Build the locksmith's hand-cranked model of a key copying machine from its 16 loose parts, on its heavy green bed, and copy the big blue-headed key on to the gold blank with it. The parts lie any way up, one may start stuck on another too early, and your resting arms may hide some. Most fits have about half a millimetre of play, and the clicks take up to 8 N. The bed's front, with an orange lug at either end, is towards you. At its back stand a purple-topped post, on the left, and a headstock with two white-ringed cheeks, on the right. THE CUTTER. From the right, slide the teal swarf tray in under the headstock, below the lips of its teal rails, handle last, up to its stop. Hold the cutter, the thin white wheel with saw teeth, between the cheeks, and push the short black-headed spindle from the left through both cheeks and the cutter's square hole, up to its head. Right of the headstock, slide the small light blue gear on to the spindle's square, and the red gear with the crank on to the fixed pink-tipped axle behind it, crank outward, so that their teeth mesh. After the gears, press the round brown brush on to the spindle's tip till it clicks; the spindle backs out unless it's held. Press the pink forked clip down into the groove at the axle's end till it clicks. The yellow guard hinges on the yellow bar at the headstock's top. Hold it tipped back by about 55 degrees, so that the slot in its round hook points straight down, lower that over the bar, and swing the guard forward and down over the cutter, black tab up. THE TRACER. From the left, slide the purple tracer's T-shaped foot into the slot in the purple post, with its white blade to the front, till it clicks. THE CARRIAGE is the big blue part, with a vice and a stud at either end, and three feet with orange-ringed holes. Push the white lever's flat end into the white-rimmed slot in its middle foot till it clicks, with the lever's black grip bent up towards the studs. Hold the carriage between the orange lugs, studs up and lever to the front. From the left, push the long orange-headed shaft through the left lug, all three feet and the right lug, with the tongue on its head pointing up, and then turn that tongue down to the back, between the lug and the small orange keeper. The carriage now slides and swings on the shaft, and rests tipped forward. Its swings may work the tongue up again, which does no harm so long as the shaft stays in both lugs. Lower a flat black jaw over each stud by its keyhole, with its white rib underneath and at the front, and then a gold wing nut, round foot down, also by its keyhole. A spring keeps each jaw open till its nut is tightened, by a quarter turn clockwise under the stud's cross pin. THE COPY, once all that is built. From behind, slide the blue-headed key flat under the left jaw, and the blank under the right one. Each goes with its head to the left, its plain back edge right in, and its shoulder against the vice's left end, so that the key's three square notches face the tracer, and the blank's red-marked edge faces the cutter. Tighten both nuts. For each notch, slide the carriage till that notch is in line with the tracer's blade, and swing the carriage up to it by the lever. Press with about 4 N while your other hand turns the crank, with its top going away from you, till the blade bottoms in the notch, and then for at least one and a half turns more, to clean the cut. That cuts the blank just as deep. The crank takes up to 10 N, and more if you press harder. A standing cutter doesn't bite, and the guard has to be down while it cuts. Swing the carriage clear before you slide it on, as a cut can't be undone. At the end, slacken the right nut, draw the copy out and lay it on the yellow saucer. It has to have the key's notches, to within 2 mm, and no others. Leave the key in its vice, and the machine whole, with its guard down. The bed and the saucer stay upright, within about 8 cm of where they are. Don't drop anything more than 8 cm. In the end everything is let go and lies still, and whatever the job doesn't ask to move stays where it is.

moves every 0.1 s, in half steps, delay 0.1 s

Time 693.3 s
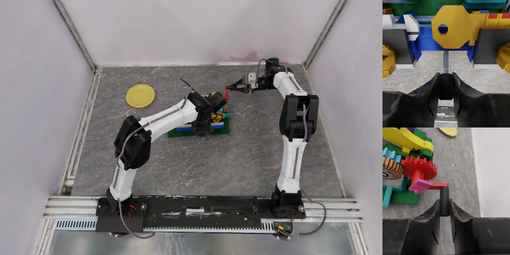C561 R534710418403523508495449586015 L500718365498596529600501505019

R498542504494500504490 L507498503508500497490
R498538504494500504490 L507498505508500497490
R497538503494500504490 L507498503507500499490
R497534501492498503490 L507498503507500499490
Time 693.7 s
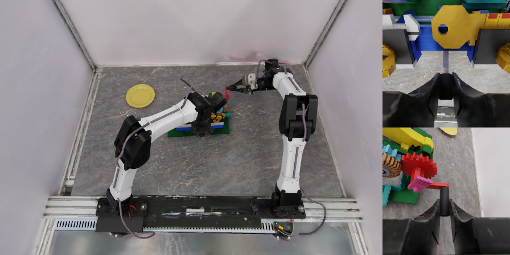C561 R534711418403523508495448586015 L500718365498596529600501505019

R497534501492498503490 L507498503507500499490
R500528500492500503490 L507498505508500497490
R498514499 L507498505508500497490
R498494499 L507498505507500499490
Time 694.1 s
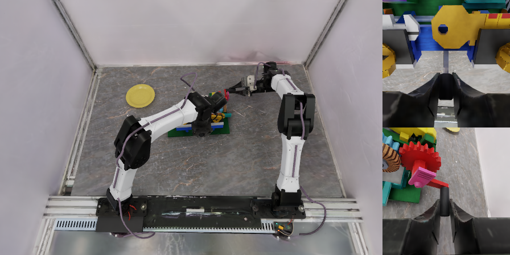C561 R534716419403522507495452587015 L500718365498596529600501505019

R499490497 L507498505507500499490
R499490497 L507498505507500499490
R501490498 L507498505507500499490
R499490497 L507498505507500499490
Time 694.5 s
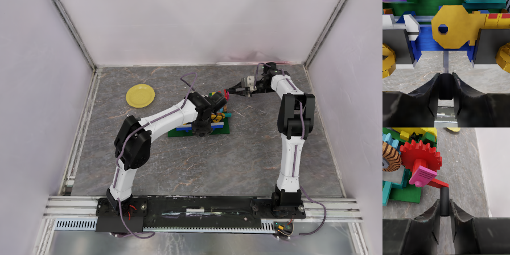C561 R534717419403522507495452588015 L500718365498596529600501505019

R499488497 L507498505507500499490
R498488499 L507498505507500499490
R498488499 L507498505507500499490
R500486500 L507498505507500499490
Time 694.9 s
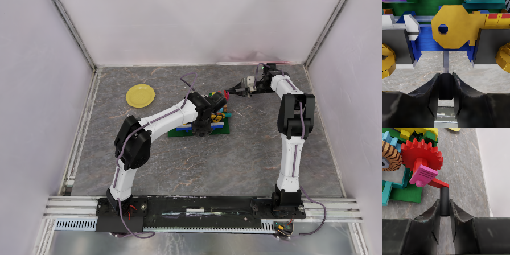C561 R534717418403522507495452588015 L500718365498596529600501505019

R500486500 L507498505507500499490
R504508495 L507490514508500497490
R508528492503500499490 L507482525507498494490
R507544479 L509482525507498494490
R505554467501500498490 L509482525505498493490
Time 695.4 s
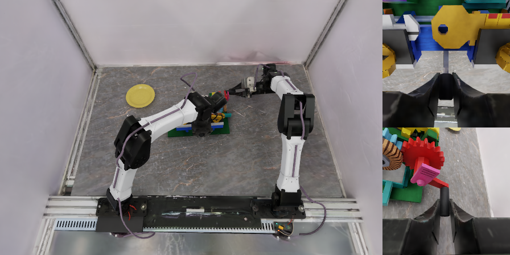C561 R534719418403522507496452588015 L500718365498596529600501505019

R504548454 L509482525505498493490
R503532451505500498490 L509482525507498494490
R503516451508500497490 L509482525507498494490
R501508451509498499490 L509482525507498494490
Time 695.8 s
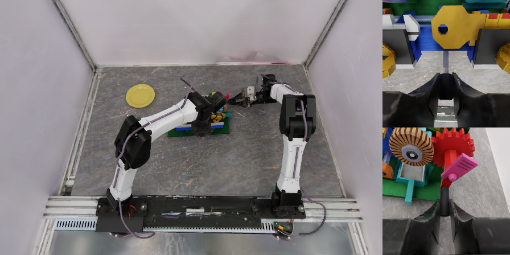C561 R534726409402521506496458591015 L500718365497596529600501505019

R503494451509498499490 L509482525507498494490
R501484451509498499490 L509482525507498494490
R502470453508498501490 L509482525508498492490
R501460457508498501490 L509482525508498492490
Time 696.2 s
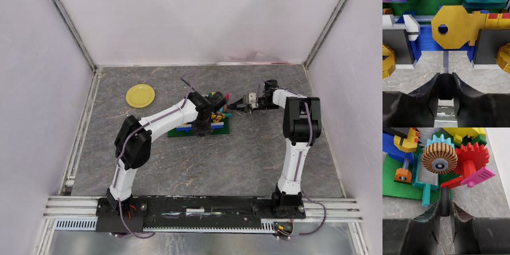C561 R535724401402520506496456590015 L500718365497596529600501505019

R503450468508498501490 L509482525508498492490
R499442476508498501490 L509482525507498494490
R500436489508498501490 L509482525507498494490
R501434498510498502490 L509482525508498492490
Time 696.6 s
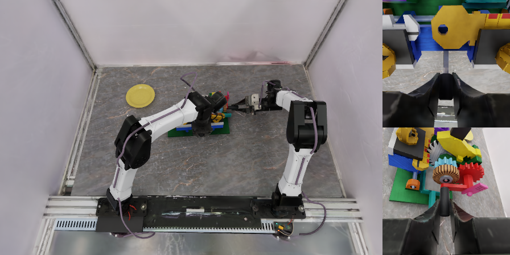C561 R535716396402520507496454589016 L500718365497596528600501505019

R497436512508498501490 L509482525508498492490
R495440522506498501490 L509482525508498492490
R495446533 L509482525508498492490
R499452543503500497490 L509482525508498492490
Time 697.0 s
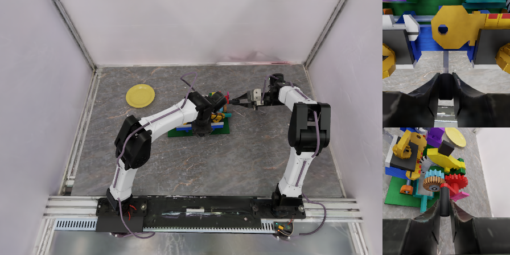C561 R535707398402520508496449586016 L500718365497596528600501505019

R500466552 L509482525508498492490
R498476556 L509482525508498492490
R497488564497500501490 L509482525508498492490
R498502566 L509482525508498492490
